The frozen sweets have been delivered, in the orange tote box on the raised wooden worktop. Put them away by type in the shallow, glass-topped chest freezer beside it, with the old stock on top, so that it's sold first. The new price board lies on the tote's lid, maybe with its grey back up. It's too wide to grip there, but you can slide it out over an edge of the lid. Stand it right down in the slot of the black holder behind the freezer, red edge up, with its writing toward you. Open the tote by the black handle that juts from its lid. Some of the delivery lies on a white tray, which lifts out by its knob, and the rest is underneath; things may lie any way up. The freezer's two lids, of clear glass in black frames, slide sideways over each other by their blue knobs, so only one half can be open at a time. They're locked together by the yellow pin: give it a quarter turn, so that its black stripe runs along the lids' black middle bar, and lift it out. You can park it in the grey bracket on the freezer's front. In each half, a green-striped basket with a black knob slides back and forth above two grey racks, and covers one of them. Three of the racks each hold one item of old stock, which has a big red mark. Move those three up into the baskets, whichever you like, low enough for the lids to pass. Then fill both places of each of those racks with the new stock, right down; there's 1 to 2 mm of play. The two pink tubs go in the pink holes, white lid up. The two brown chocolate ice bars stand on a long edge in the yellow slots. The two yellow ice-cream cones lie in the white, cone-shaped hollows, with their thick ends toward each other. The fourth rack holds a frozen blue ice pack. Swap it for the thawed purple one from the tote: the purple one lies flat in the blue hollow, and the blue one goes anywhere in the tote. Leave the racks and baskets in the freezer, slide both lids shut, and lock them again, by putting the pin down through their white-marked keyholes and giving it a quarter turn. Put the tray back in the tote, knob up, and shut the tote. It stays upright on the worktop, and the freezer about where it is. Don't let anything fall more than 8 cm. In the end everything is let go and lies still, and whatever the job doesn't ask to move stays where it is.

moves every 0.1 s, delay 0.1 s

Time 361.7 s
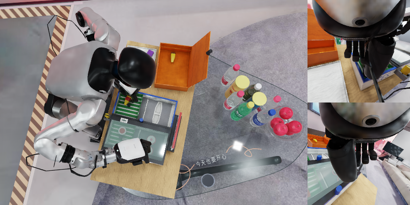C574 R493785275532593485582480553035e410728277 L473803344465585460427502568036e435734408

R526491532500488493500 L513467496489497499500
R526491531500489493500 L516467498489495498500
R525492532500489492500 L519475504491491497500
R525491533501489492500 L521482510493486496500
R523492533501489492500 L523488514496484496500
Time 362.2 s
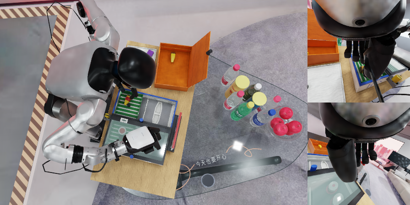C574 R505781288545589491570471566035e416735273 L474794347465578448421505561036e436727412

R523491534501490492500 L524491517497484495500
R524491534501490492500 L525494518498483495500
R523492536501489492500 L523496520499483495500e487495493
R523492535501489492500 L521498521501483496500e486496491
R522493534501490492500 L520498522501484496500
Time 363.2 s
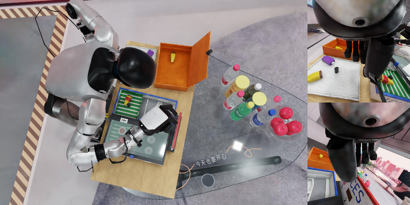C574 R522775309562578506546458578035e432749269 L481796367493580441401503515036e427721406

R500497505 L509499541508478497500
R501496504 L508499542509478497500e483497480
R501496504 L505498543510478498500e483498479
R501496503 L503499544511479499500
R501497502 L501499542511482500500
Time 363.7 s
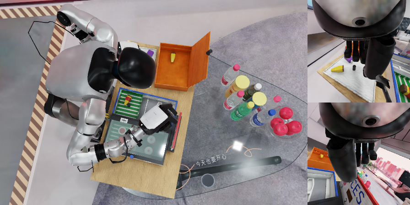C574 R522775310562578506545458579035e432749269 L480798383509587451402500481036e421720399

L503498537510484499500
L503497533509486499500
L505496523506491498500
L507495520506493497500
L508495519506494497500
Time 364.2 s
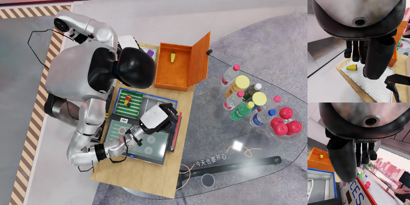C574 R522774310563577506545457579035e432749269 L477800393514591460407498464036e418721394

L507495520506493497500
L507494518506494497500e496503490
L508494517505495497500e496503489
L509493517506496496500
L509493518506497497500
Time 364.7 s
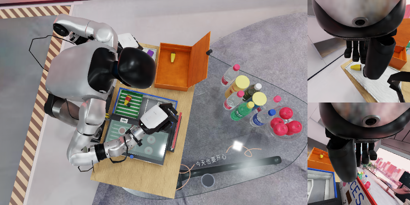C574 R522774310563578506545457579035e432749269 L476800397516592464411498455036e417723391

L507494517506497497500
L508493515505498497500
L509492512505499496500
L509493510504499496500
L509493509504500496500
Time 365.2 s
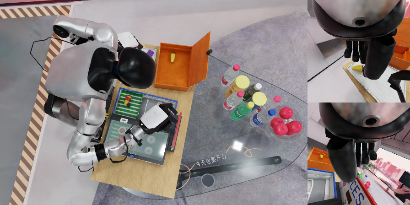C574 R522774310563578506545458579035e432749269 L476800399516592465412498453036e416723390

L509493509504500496500
L509493509504500496500
L508493508504500497500
L505495505503500498500
L503497503
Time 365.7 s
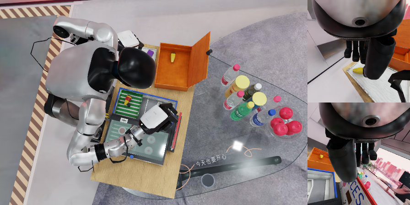C574 R522774310563578506545457579035e432749269 L478799401519593468412502453036e416724390

L502499501
hold
hold
hold
hold
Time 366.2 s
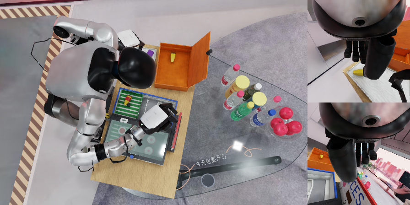C574 R522774310563578506545457579035e432749269 L478798401520593469412503453036e417725389

hold
L497513506501497500500
L494526513502493501500
L492526514502493502500
L491515510501496502500
L494505505
L497509502501500501500
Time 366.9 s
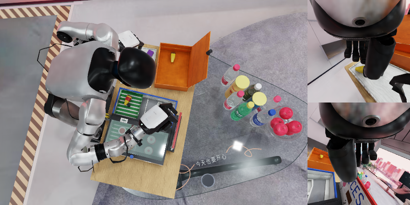C574 R522774310563578506545457579035e432749269 L477805405521594472415504447036e418731388

L497515501501501501500
L497520501
L496521502501502501500
L496514502
L496507502
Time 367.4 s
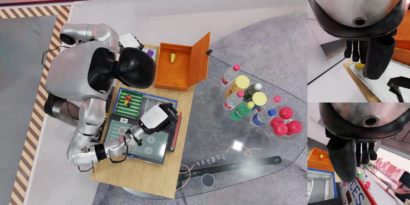C574 R522774310563578506545457579036e432749269 L477812405520594473414504449036e419734388

L497502501500500501463
L498501501500500501463
L498502501499500501483
L498502500499500501483
L498501500499500501483
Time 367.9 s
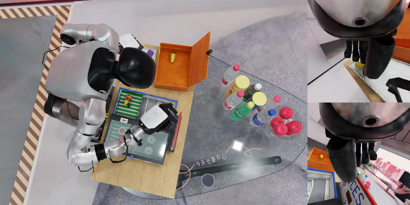C574 R522774310563578506545457579036e432749269 L477812405520594473414503449022e419733389

L498488500
L498475500
L506470489495506498490
L513473478490512497490
L516481469486516496490
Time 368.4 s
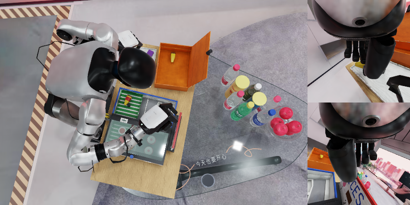C574 R522774310563578506545457579036e432749269 L477804403517593468411501455022e418727392

L517485466484516495490
L516488467484516495490
L515488468484517496490
L516488467484517496490
L515488468484516496490
